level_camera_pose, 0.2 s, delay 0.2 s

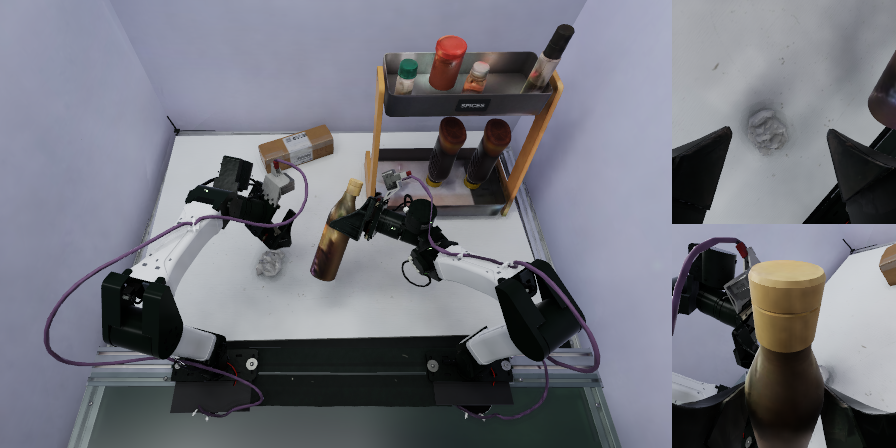R 11 735 447, -90 0 43, 30 71 64, 58. L -141 801 459, 57 76 32, 65 -17 -74, 95. Camera 949, 0 86 51, 100 0 0
R503684362410500543530571564058 L465700365557576532565483426095

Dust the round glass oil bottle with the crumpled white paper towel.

R506685361418498557527587542019 L458711360526594523584489447095
